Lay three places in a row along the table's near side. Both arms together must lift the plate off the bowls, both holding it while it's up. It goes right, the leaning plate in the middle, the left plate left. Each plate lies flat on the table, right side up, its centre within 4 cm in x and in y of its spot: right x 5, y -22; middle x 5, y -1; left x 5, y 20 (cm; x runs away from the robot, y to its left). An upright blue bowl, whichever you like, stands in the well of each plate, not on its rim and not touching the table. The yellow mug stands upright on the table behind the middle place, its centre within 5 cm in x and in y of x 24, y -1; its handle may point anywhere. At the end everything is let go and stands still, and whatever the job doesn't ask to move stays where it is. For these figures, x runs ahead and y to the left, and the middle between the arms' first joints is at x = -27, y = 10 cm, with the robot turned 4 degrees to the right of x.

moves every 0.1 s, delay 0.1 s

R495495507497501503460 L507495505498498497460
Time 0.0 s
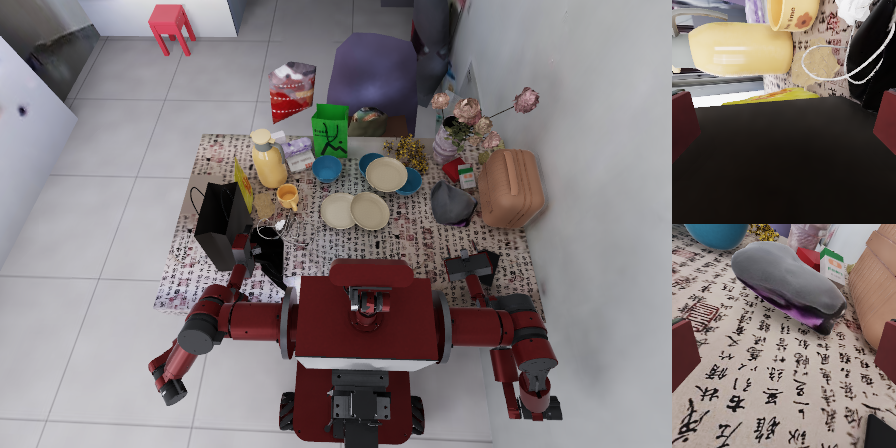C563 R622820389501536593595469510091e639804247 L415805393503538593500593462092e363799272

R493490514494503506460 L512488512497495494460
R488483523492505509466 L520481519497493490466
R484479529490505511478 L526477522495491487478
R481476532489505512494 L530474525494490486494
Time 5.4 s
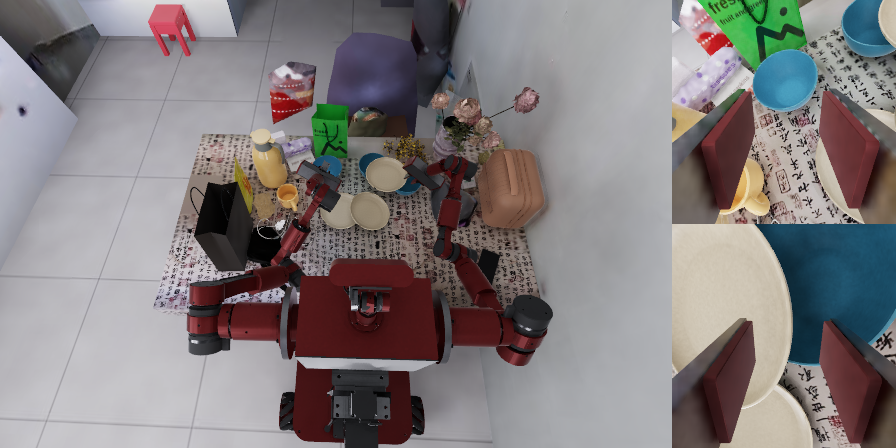C563 R577814464468587537579546459033e595777364 L491783456511570570590522463034e453786357

L542525531491492482500e508479516
L540527526490491481500e508479514
L538528522489490480500e507479513
L536528517488489480500e507479513
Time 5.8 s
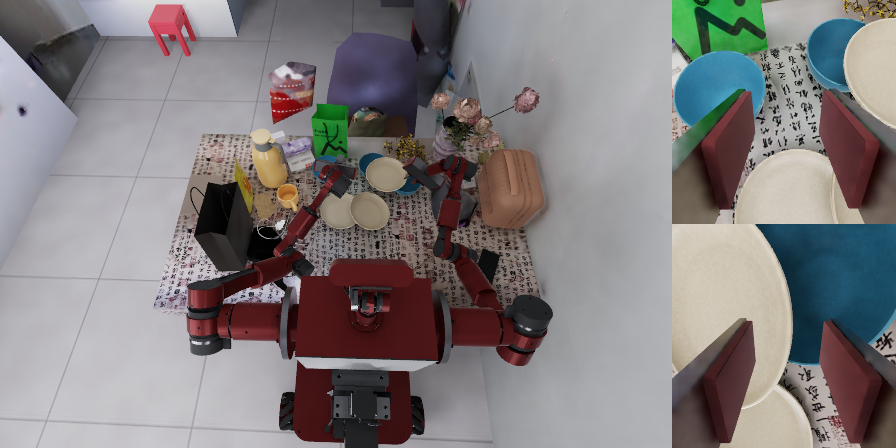C563 R577814464468587537579546459033e595777364 L510797468525577559597485479034e457776364

L533527512488488482500e507480511
L529525508488488483500e507480510
L526522505488489484500e506482509
L522519503488489486500e505483508
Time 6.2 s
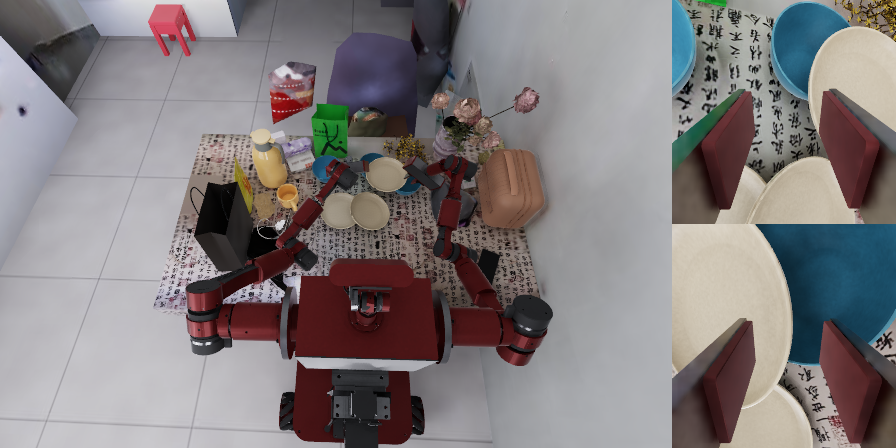C563 R577814464468587537579546459033e595777364 L523809471534580549591459503034e459768368

L518515501490490488500e505486506
L513512500492492491500e504490504
L510509499494494493500e503493503
L506504499497497496500e501497501
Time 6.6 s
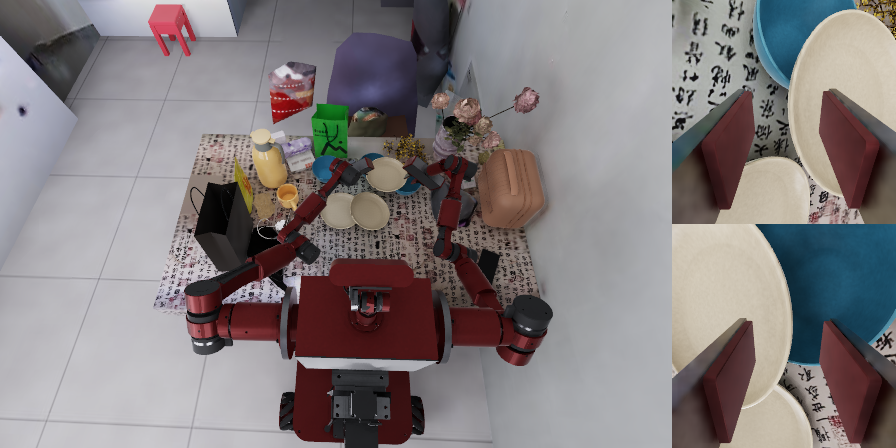C563 R577814464468587537579546459033e595777364 L528814471539581544584449518034e461764370

L502501500e500499501
hold
hold
hold
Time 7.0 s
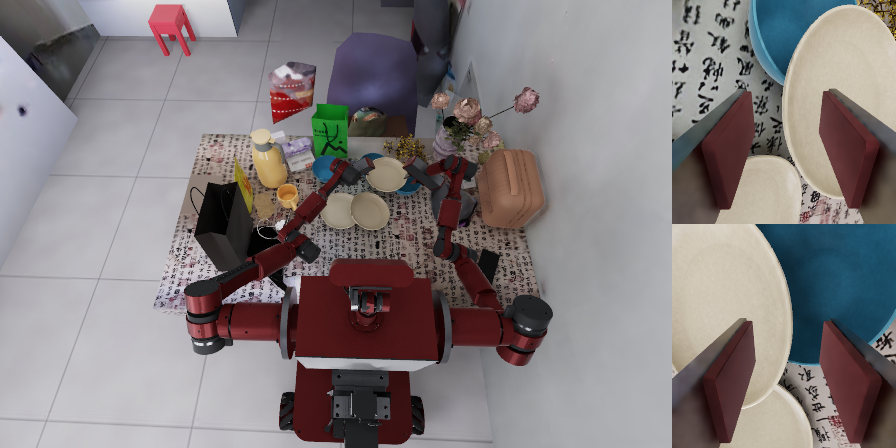C563 R577814465468587537579546459033e595777364 L528814471539581544584449518034e461763370

hold
R499504502500500501500 L502504501
R498507503 L504507502
R498508503500499501500 L504507502501500499500
R498507503 L503507502
R499506502 L502507502
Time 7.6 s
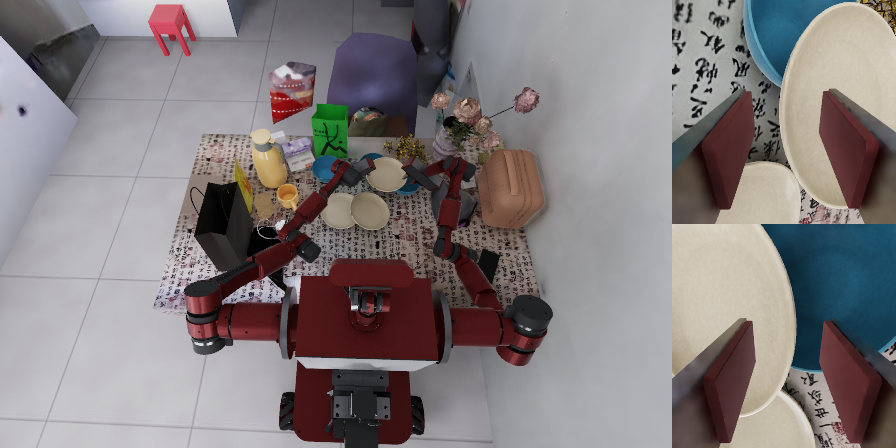C563 R576817466467587536579547460033e595777364 L530817472540580545584448518034e461762371

R499505502501500501500 L503505502
R499504501 L502503501
R499504501 L502503501
R498504501 L502504501
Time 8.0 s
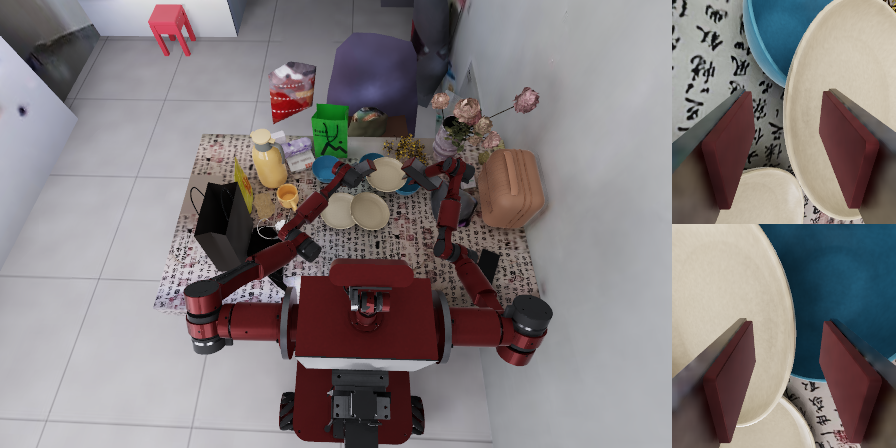C563 R575819466466586537578548460033e595777364 L531819472540580545584448518034e462761371

R498504501 L502504501
R498503501 L502503500
R498503501 L502502500
R499503501 L502503501
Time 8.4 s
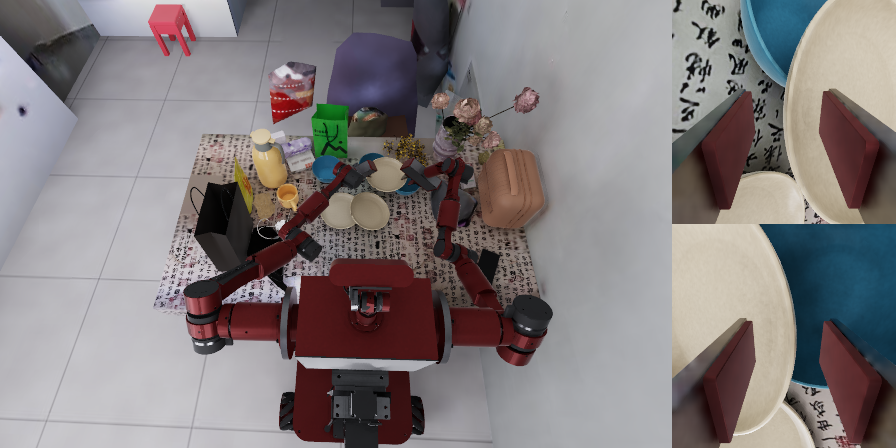C563 R575820467466586537578548460033e595777364 L532821473540580545584448518034e462760371

R499502500 L501502501
R499502501500500500483 L501501500501500500483
R499502501500500500483 L502502500501500500483
R499502500 L502503500
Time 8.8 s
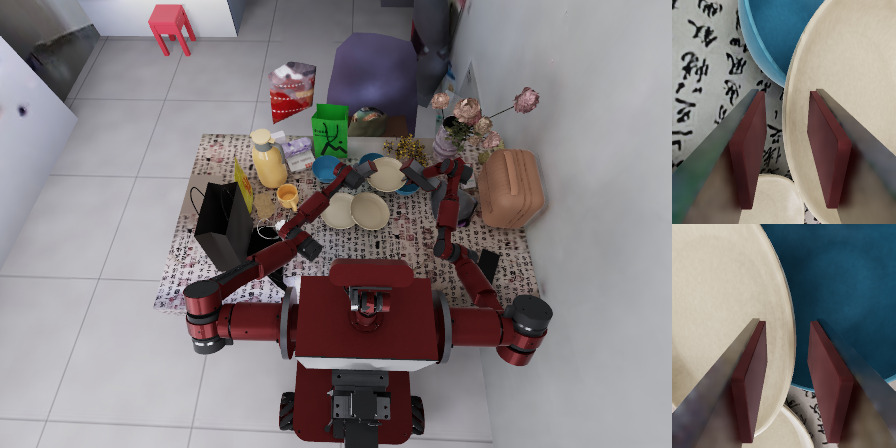C563 R574821467466586537578548460017e595777364 L532822473540580545583448518018e463759371

R499503500 L501503500
R499503501 L501502501
R499502501 L502503501
R499502500 L501502500
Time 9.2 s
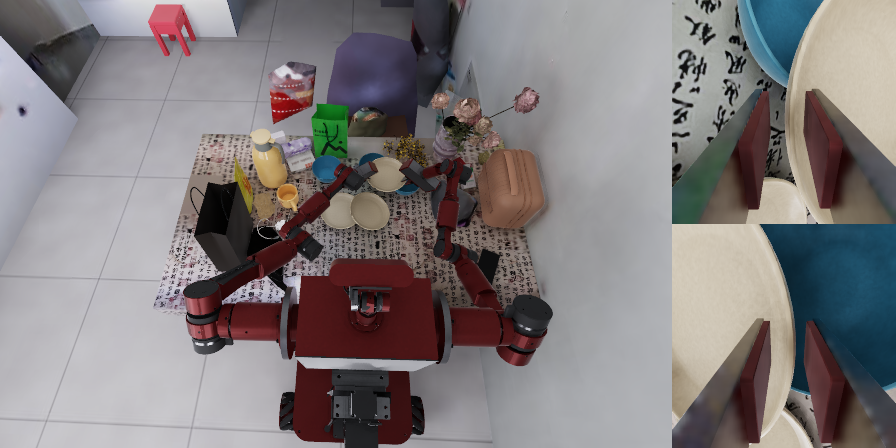C563 R574822467466586537578548460017e595777364 L533823473540580545583448518018e463759372

R499502500 L501501500
R499502501 L501502501
R499502501 L501502501
R500501500500500500483 L501500500500500500483
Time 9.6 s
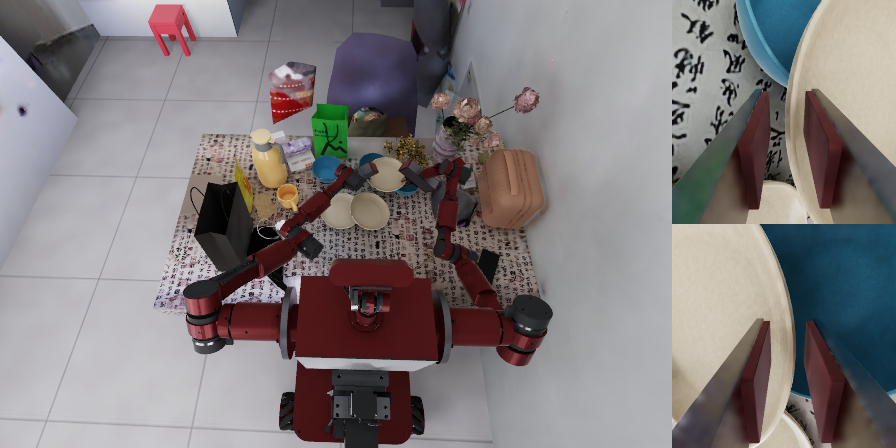C563 R574823468466586537578548460010e595777364 L533823473540580545583448518011e463757372

R500500500500500500483 L500500500500500500483
hold
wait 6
R500497500 L500496500
R500493500500501499496 L501493500
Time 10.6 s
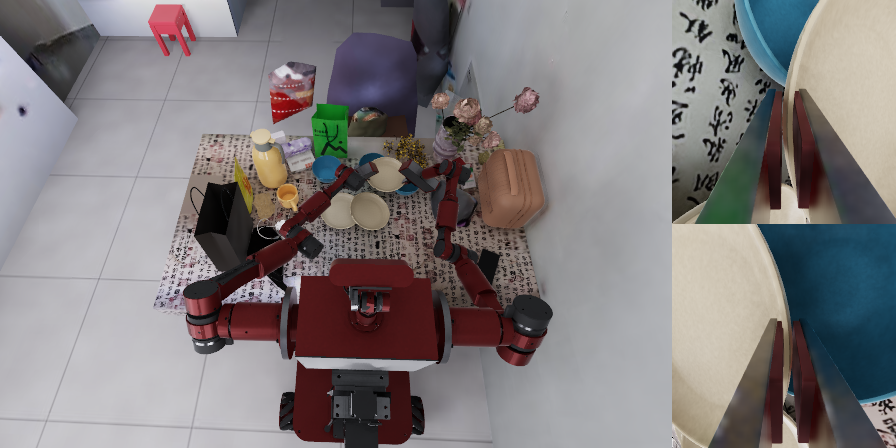C563 R574823467466587537578548460004e595777364 L533823473540579545583448518005e464758371

R502487497 L502488496
R503483493 L503483493
R505482483500502500496 L506483486499502500496
R508482474499504500496 L509483479499504500496
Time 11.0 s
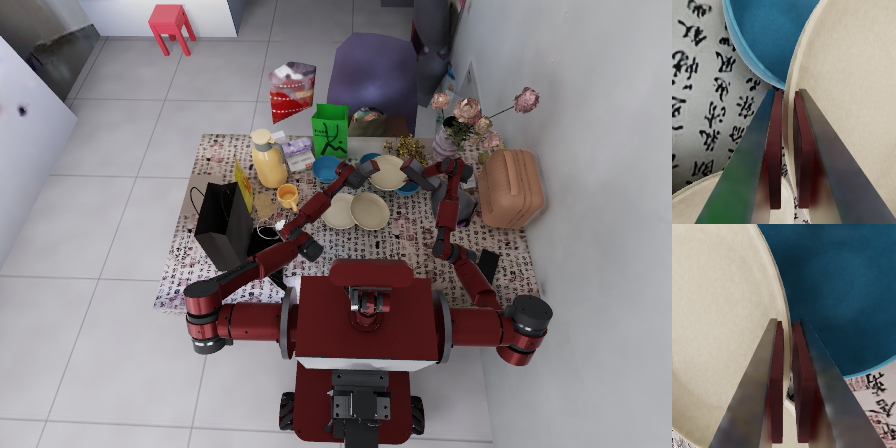C563 R575816464467587538578547459004e593779362 L535815470541579545584448516005e464761369

R510481467499505500496 L511481474499505500496
R511478463500506500496 L513479471499505500496
R511476461500506500496 L514476470499506499496
R512476460499506500496 L515476468499506499496
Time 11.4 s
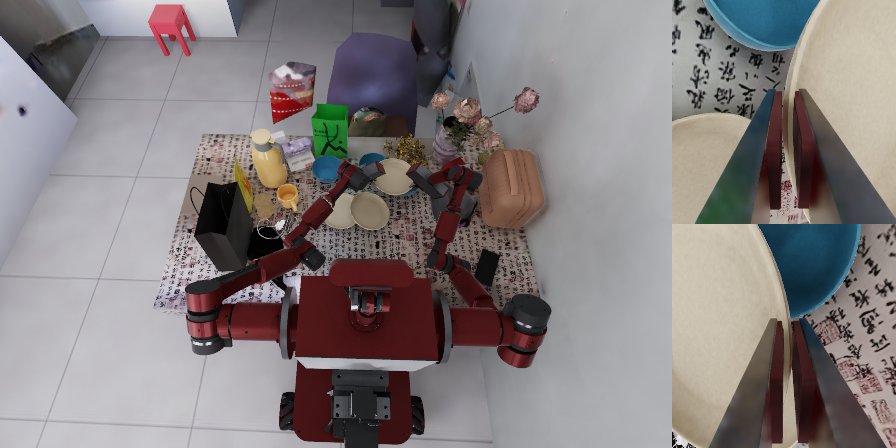C563 R580806448471587540574547452004e589785355 L540806458545580540585448509005e467767364

R512477461499506500496 L515476469499505500496
R512477463500506500496 L514477470499506500496
R509480469500505500496 L512480475500505500496
R508483473500505500496 L510484479500504500496
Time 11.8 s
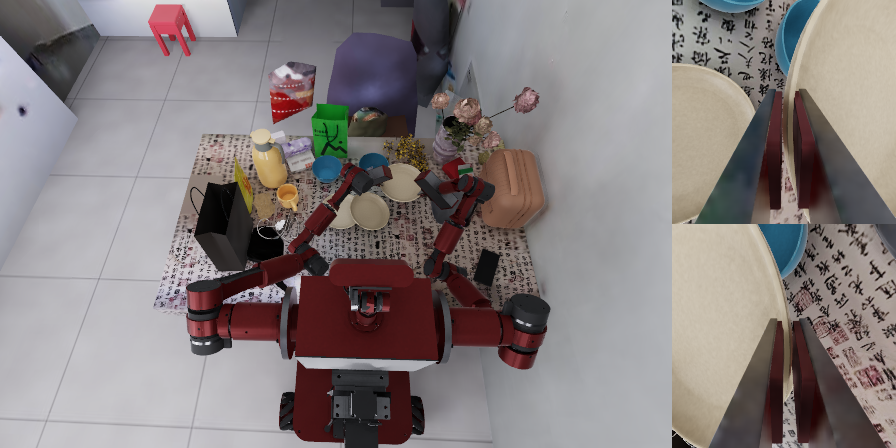C563 R585795431475587542569547445004e587789351 L546795445548580536585448501005e470770360

R505491486 L506491489
R500498497 L502498498
L500500500
hold
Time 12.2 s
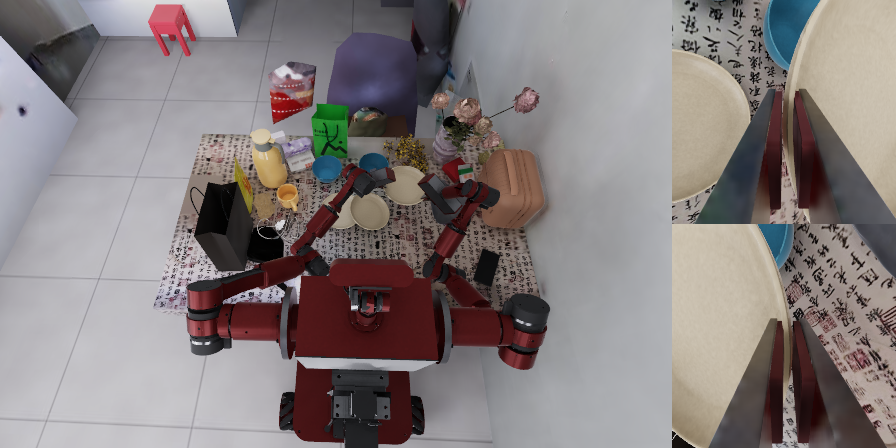C563 R585794428476587543568547444004e586790349 L547793443549580535585448500005e471770359

hold
R502503495 L502503496
R503506490500502500496 L504506492499501500496
R503507489 L504507491499502500496
R503507488500502501496 L504507492500502499496
R503507488500503501496 L504507491500502499496
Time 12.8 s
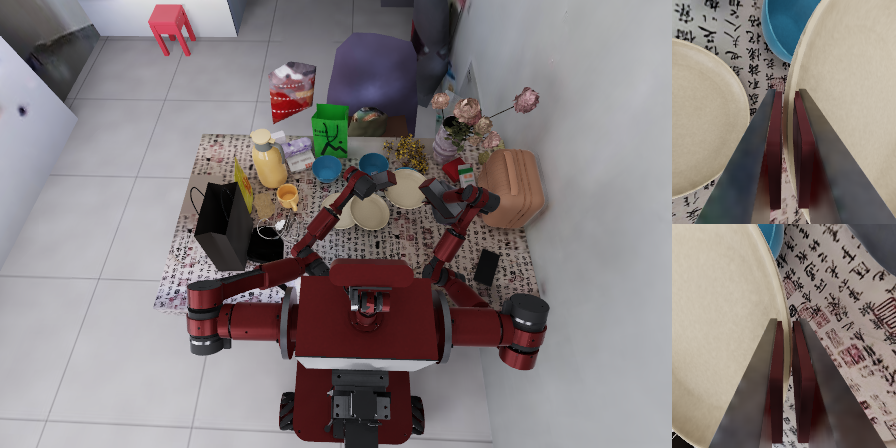C563 R586796424476587543566547442004e586792346 L548796439550580534585448498005e472772357

R503507488 L504508491499502500496
R503507488499502500496 L504508492499502500496
R501504493 L502504495
R501504494500502500496 L503504495500501500496
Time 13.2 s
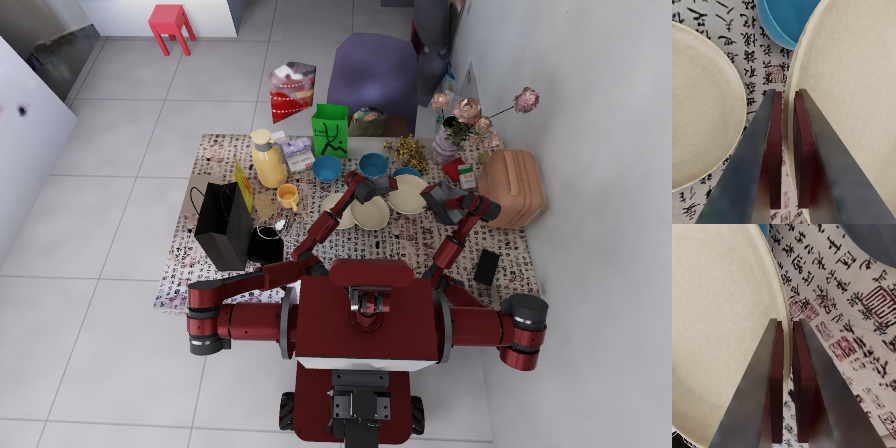C563 R587799419477587543565547440004e585795341 L550798436551580531585448496005e472774355

R503506490 L504506493500502500496
R503507488500502500496 L504507491
R503507488500503500496 L504507491500502500496
R503507488 L505507491
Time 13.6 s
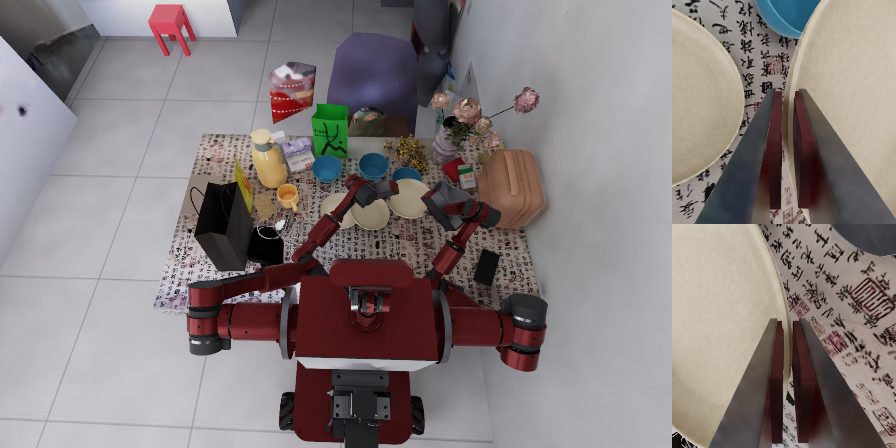C563 R588801415479587544563547438004e585798337 L551801433552580530585448493005e472776354

R503507489500502500496 L505507491500502500496
R503507489500503500496 L504507491500503500496
R503507488 L504507491
R503507488500502500496 L505508491500502500496
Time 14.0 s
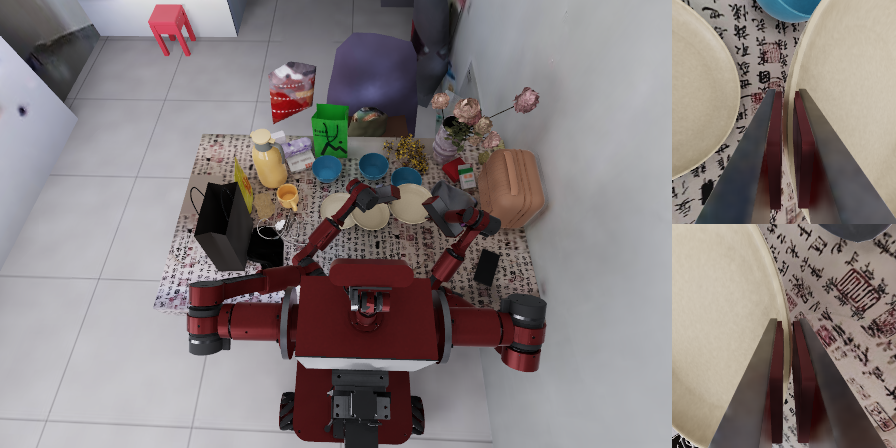C563 R590804410480587545560547436004e584801332 L553804429553580529585448490005e472778351

R503507489500503500496 L504507492500503500496
R503507489 L504507491
R503507488500502500496 L505507491500502500496
R503507488500503500496 L505508491499502500496
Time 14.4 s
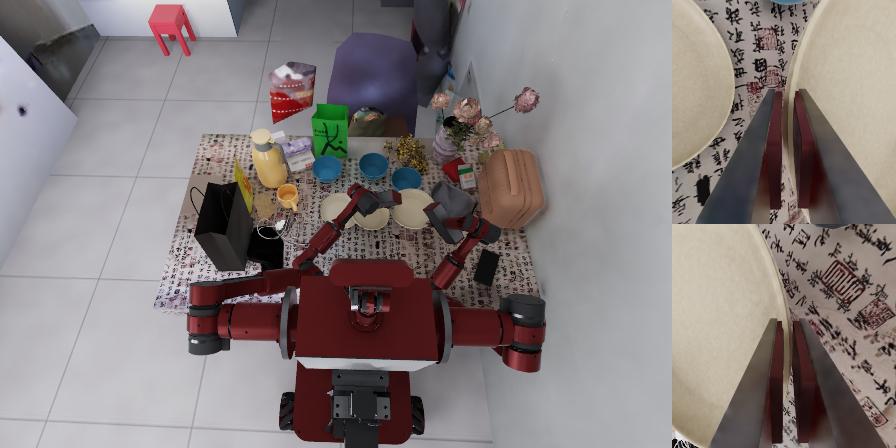C563 R591807405482587546558547434004e583803326 L555807425554580527584448487005e472780349

R503507489 L504507492499502500496
R503507489500502500496 L504506492500502500496
R503507488500503500496 L505507491500502500496
R503507488 L505508490500502500496
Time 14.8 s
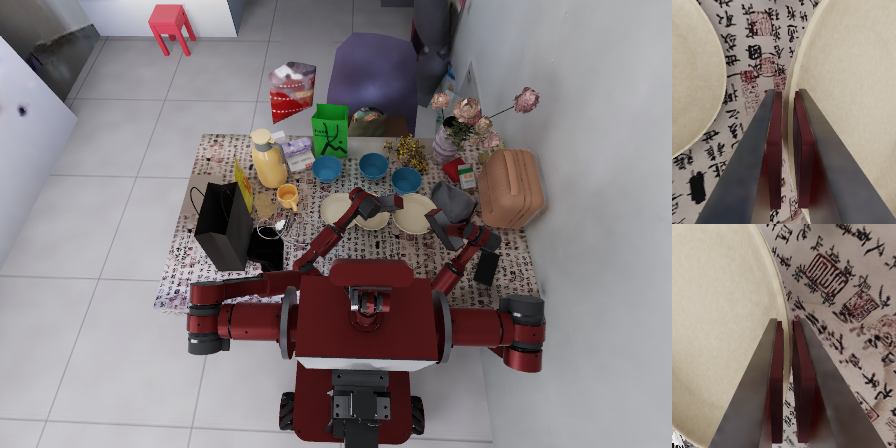C563 R592810400484587547556547432004e582805320 L557809422554580525584448484005e472782347

R502507488500502500496 L505507491500502499496
R502507488500503500496 L505507491500502500496
R503507488 L504507491499502500496
R503507489500502500496 L504507492499502500496
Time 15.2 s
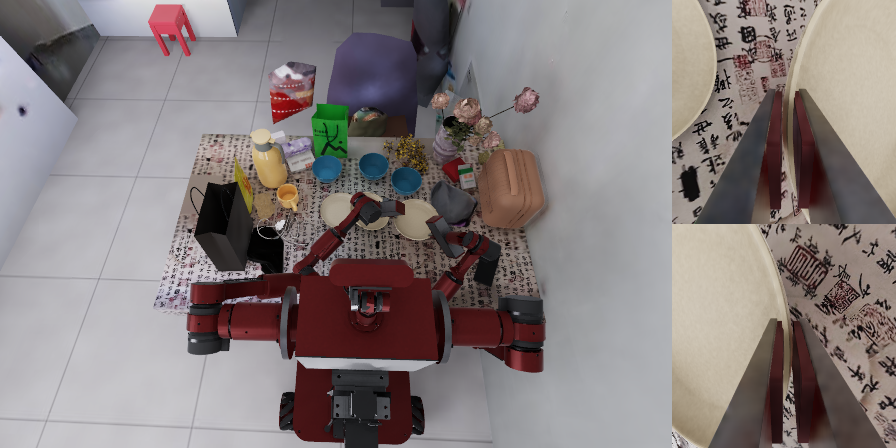C563 R593813394485587547553547430004e581807312 L559813417555580523583448481005e472784345

R503507489500502500496 L505507491500502500496
R503507489500502500496 L505507491500502500496
R503507489500503500496 L505507491500502500496
R503507488 L505507491500502500496
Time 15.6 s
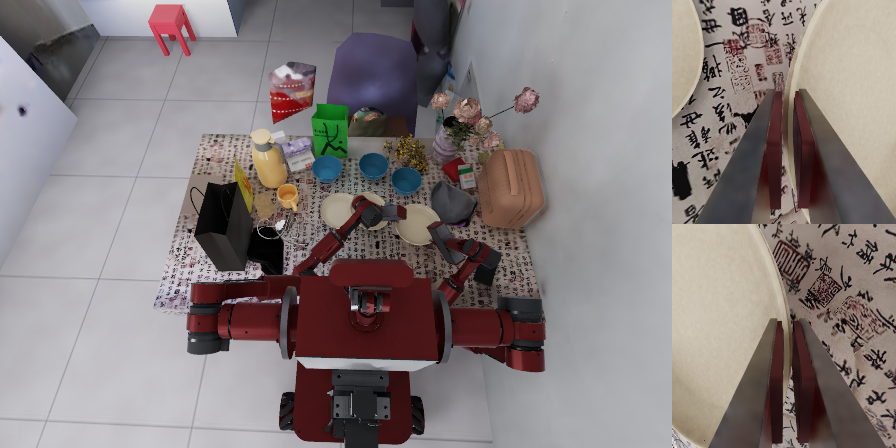C563 R595816390487587548551547428004e580808306 L561815414556580521583448479005e472785343

R503507488499502500496 L505508491499502500496
R503507488499503500496 L505507491499503500496
R502507489 L504506491
R502507489500502500496 L504507491500502500496
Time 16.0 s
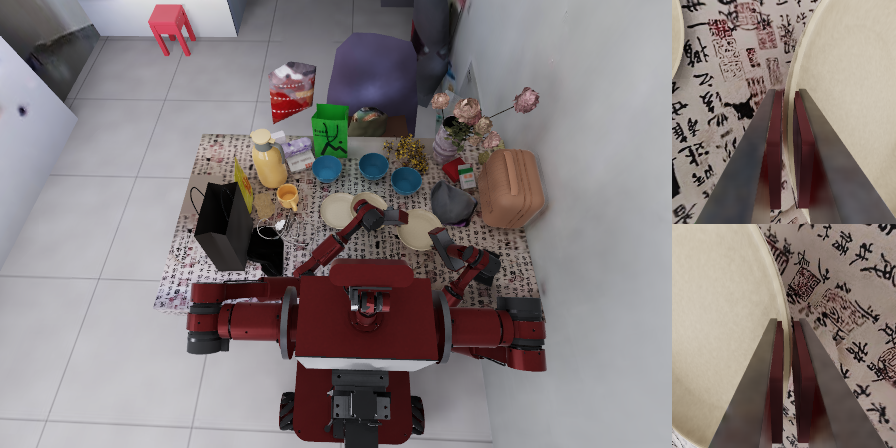C563 R596819384489587548548547426004e579809299 L563819410557580518582448476005e472787341

R503507489500502500496 L505507491
R503507488500502500496 L505507491500502499496
R503507488500503500496 L505507491500503499496
R502507488 L505507490
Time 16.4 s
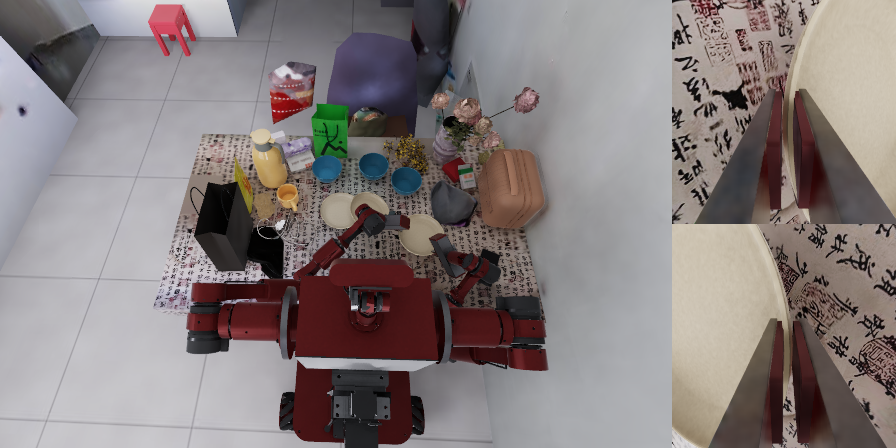C563 R597822380490587548546547424004e578809291 L565821406558580517581447473005e472788339

R502507488500502500496 L505507491500502500496
R503506490500503500496 L505507492
R503507489 L504507492500502500496
R502507488500502500496 L505507491500503500496
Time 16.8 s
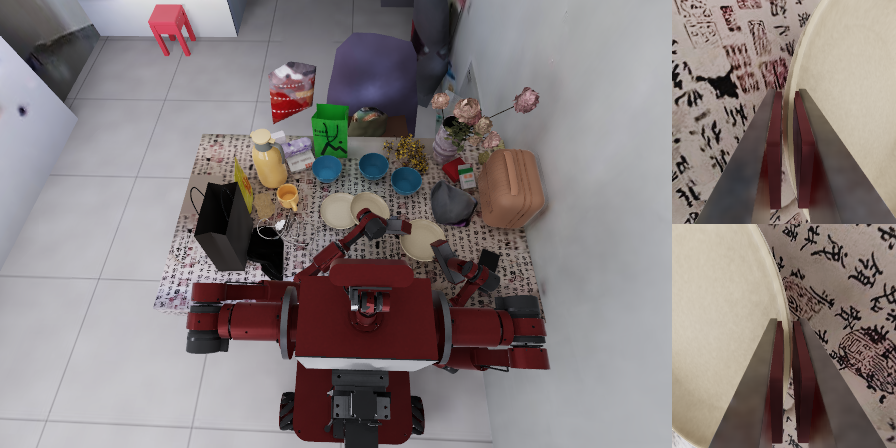C563 R598825375492587549543547423004e577809283 L567824402558580515580447470005e472790337

R502507488500503500496 L505507490
R503507488500503500496 L505507490500502500496
R503507488 L506507491499503500496
R502507488500502501496 L505507491
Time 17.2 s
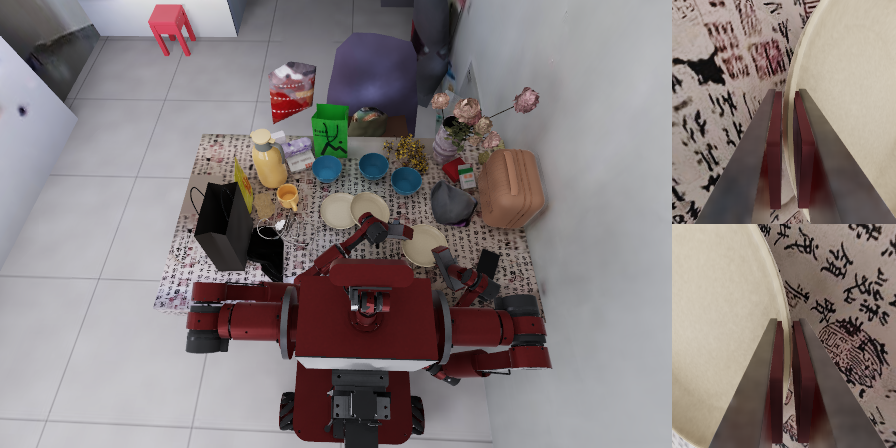C563 R599828370494587549540547422004e576807275 L570827398559580512578447467005e472791336

R502506490500502500496 L504506492500502500496
R503507490500502500496 L505506492
R503507488500502500496 L505506491500502500496
R502507488500503500496 L505508490500503500496
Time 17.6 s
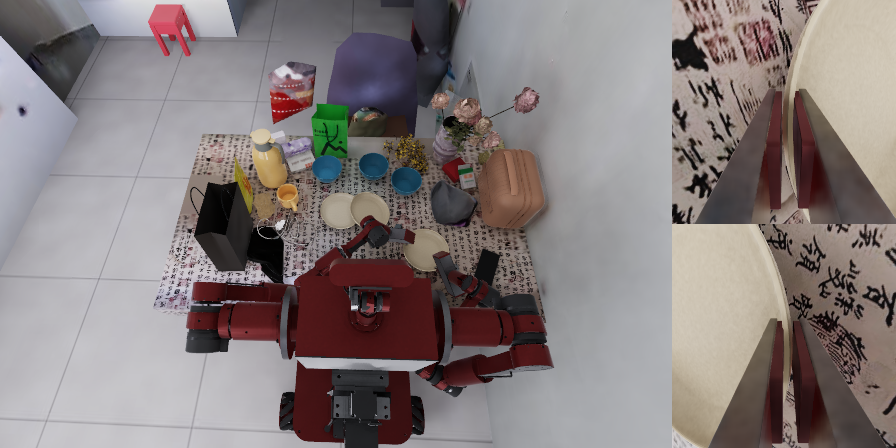C563 R600831365495587549538547420004e575805267 L572830394559580511577448464005e473791334

R503507488 L505508490
R503507488499502500496 L506507490500502500496
R502507488499503500496 L505507491500503500496
R502506490 L504506493
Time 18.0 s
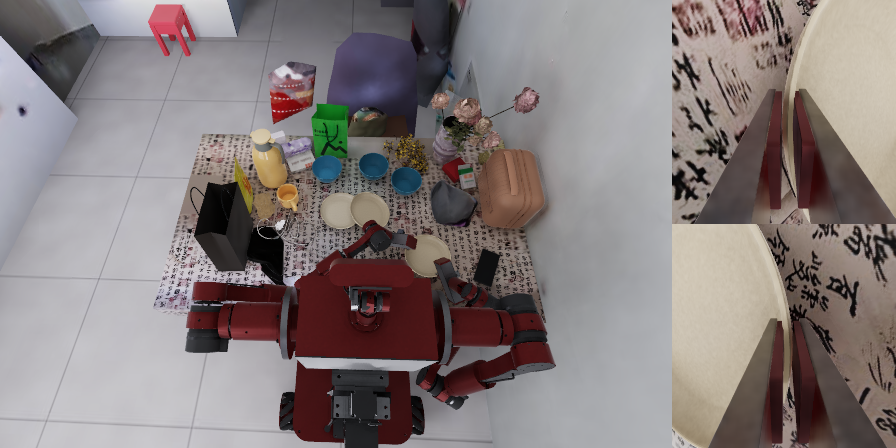C563 R601833361497587549535547419004e575803260 L573833391559580509576448462005e473792333

R502508491 L504508492
R503510491 L504510492
R503510492 L503510492
R502509494 L502508494
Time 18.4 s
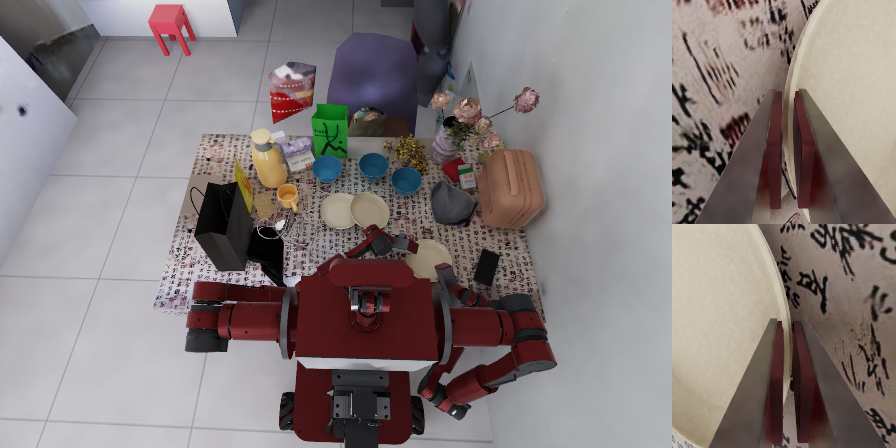C563 R602838357497587549534547419004e575801254 L575837387560580509576448461005e473793331

R502508496 L502508496
R501505498 L501506498
R500503499 L500503499
R499502500501500500514 L500501500500500500514
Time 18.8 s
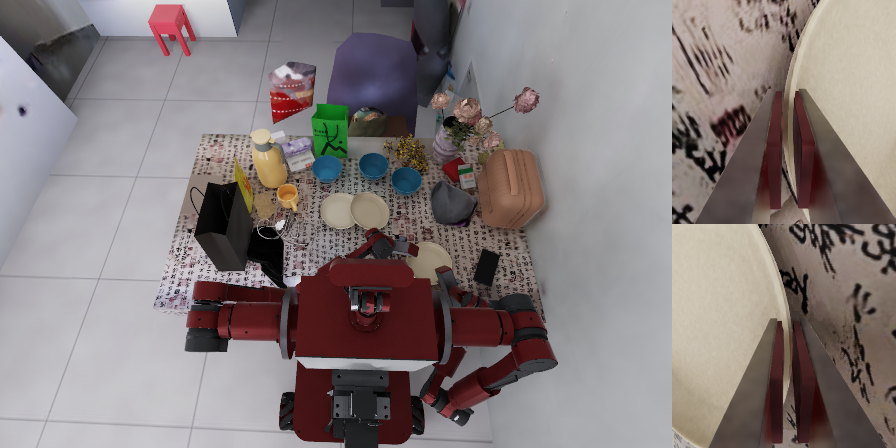C563 R603839356497587549535547419009e575800251 L575839386560580508576448461010e473794330

R499500500501500500513 L500500500499500500513
hold
hold
hold
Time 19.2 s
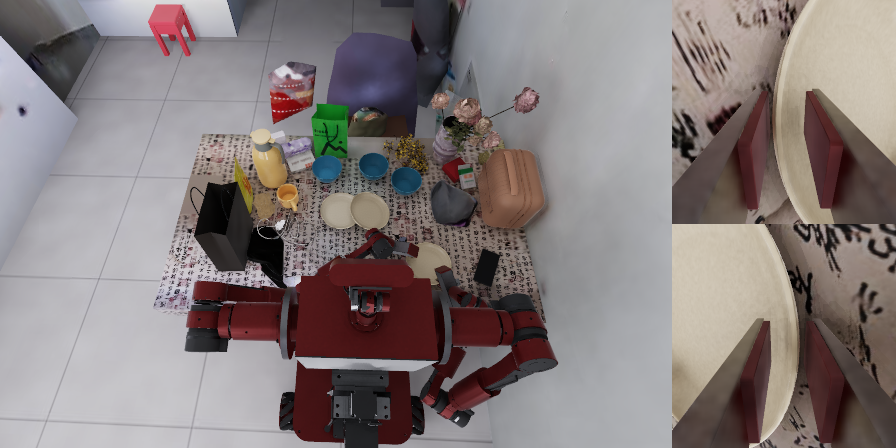C563 R602839356497587550534548419017e575800251 L576839386560580508576447461018e473794330

hold
R501496498 L498496501
R502491496 L495492502
R504485493500500500516 L492486504500500500515
R505481490500500500516 L490481505500500500515
R500477504 L487477511
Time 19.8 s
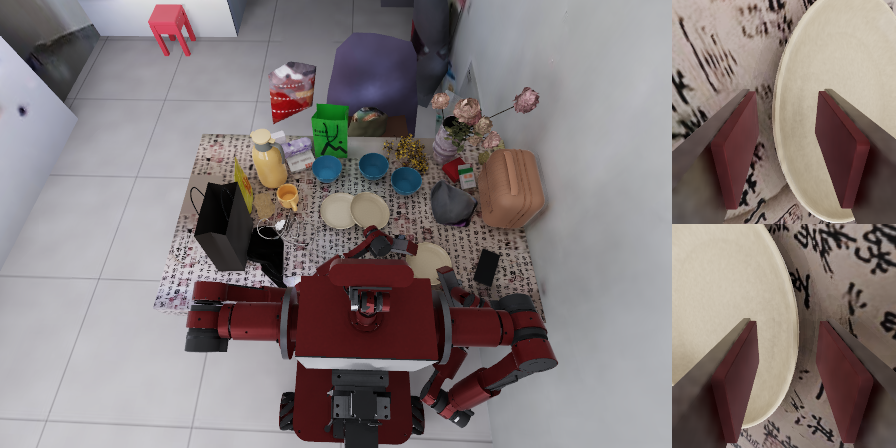C563 R603832354497587550534548419033e575802256 L572832388560580507576447461033e472793333

R496475519 L486475517
R495473525 L486474519
R494473524 L486474519
R497485514 L492486511
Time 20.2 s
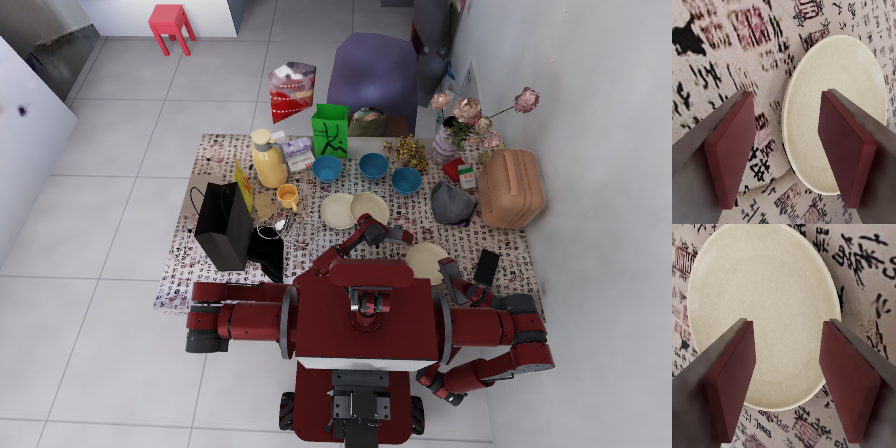C563 R602823361497587549534547419033e575805266 L567822395560580507576447462033e471791336

R500496504 L498496503
hold
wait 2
L489501511500496503500e500498503
L459503538498486509500e501493509
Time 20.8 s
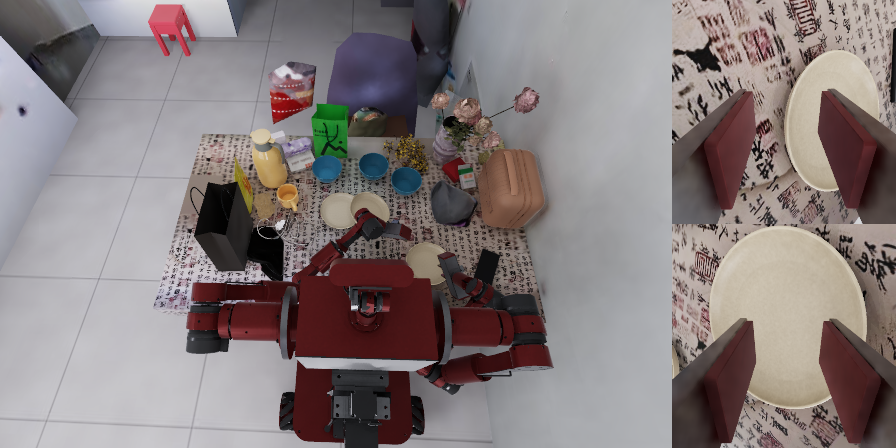C563 R602821363497586550534548419033e574806272 L561822400556582510580450467033e471789340

L425503562495475515500e502487515
L403499565492468518500e503482519
L399496552491466517500e503481519
L414494532491471514500e502484515
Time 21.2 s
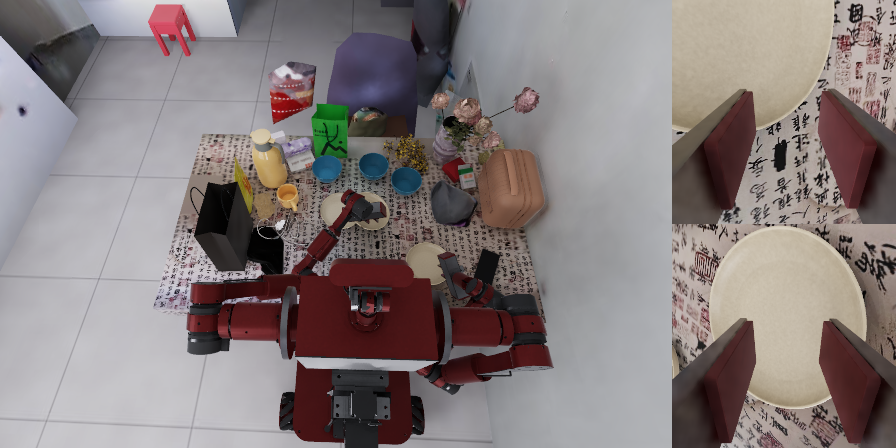C563 R602821363497586550534548419033e574806272 L526822424529594519595469508033e471784345

L446495514493482509500e502489510
L481497505498493503500e501495504
L498499501
hold
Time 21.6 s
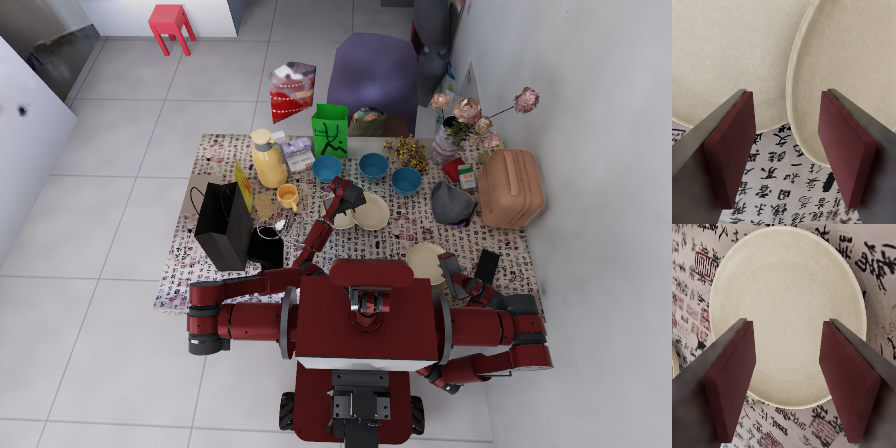C563 R602821363497586550534548419033e574806272 L512821428518597518594478525033e472781348

hold
hold
L501505502
L503510504
L503512504
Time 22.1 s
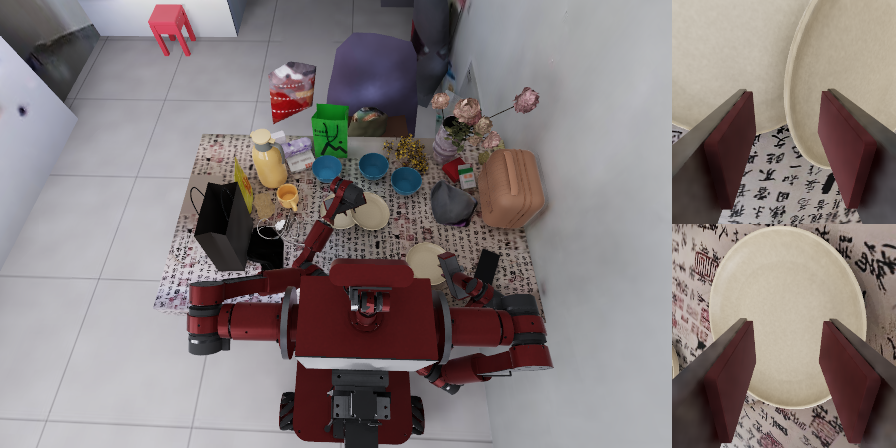C563 R602821363497586550534548419033e574806272 L513823428518597518594478525033e472781348

L502508503
L502508502
L502510502
L502510502500500499484
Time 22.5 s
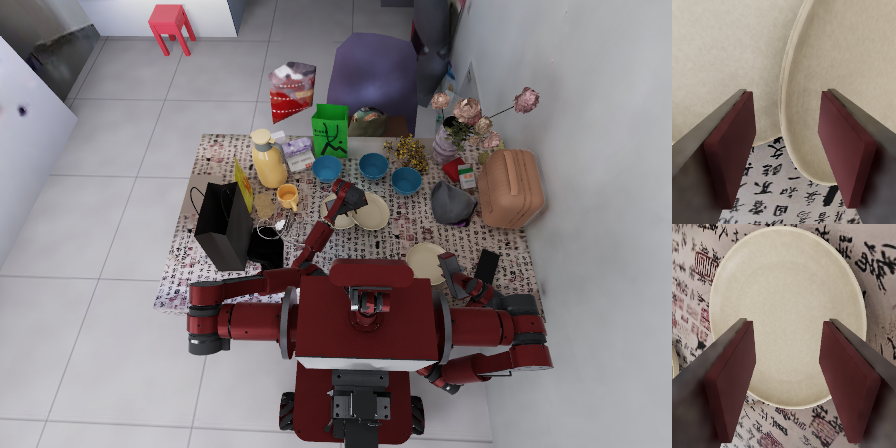C563 R602821363497586550534548419033e574806272 L515828430519597518594477525027e471781348

L502510502500500499484
L501507501
L500504501
L500502500500500500482
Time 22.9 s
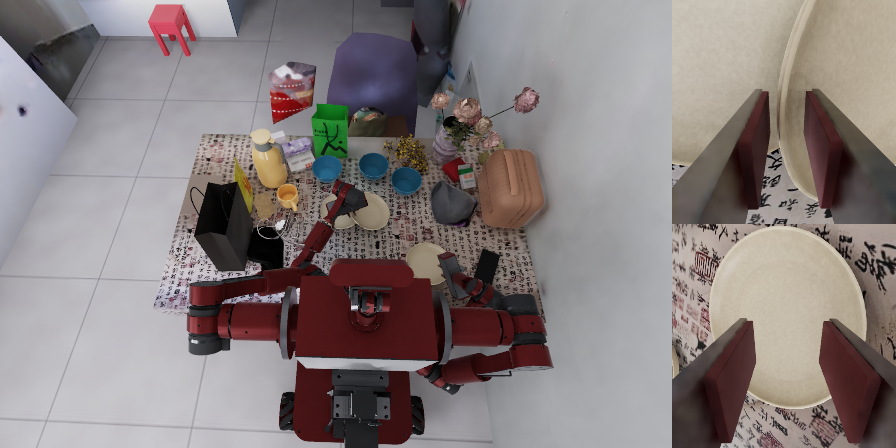C563 R602821363497586550534548419033e574806272 L515830430519596518594477525018e471782348

L500500500500500500483
hold
hold
hold
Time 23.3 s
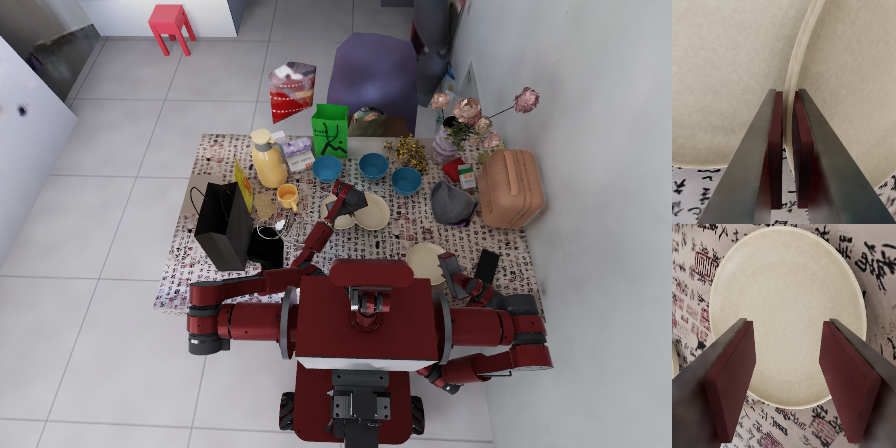C563 R602821363497586550534548419033e574806272 L515830430519597518594477525005e471781349

L500497500
L500493500
L500485499
L500477499
L502469492499500492496
L503463485498500484496
